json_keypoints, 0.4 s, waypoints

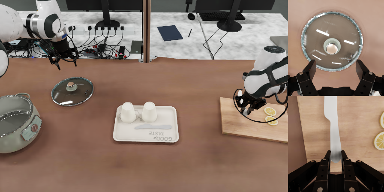R 493 -466 79, 1 -3 -100, -18 -98 2, 25. L 705 418 170, 2 -1 -100, 37 -93 2, 78. Camera -208 6 874, 71 1 -71, 2 -100 0
{"right": {"points": [492.0, -463.1, 198.8, 497.4, -444.2, 78.3, 489.5, -488.4, 79.4]}, "left": {"points": [702.0, 419.4, 289.6, 723.1, 372.4, 170.8, 686.5, 462.8, 168.6]}}

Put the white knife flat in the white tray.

{"right": {"points": [484.7, -460.9, 203.6, 486.8, -451.1, 83.6, 483.3, -470.8, 83.6]}, "left": {"points": [698.6, 422.4, 293.5, 716.6, 376.3, 173.7, 679.8, 467.2, 173.3]}}
